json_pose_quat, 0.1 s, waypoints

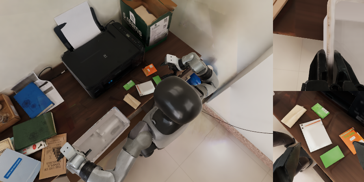R 215 -180 182, 45 56 -69, 79 -61 2, 75. L 115 407 63, 32 -2 -95, 23 -97 10, 6. Camera -69 200 896, 34 -25 -91, -58 -81 0
{"right": {"position": [0.215, -0.180, 0.182], "rotation": [0.165, -0.825, -0.407, -0.357], "gripper": 0.075}, "left": {"position": [0.115, 0.407, 0.063], "rotation": [0.030, 0.979, 0.124, 0.158], "gripper": 0.006}}

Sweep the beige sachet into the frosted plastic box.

{"right": {"position": [0.225, -0.158, 0.180], "rotation": [0.179, -0.800, -0.471, -0.326], "gripper": 0.071}, "left": {"position": [0.085, 0.411, 0.063], "rotation": [0.028, 0.981, 0.115, 0.155], "gripper": 0.000}}
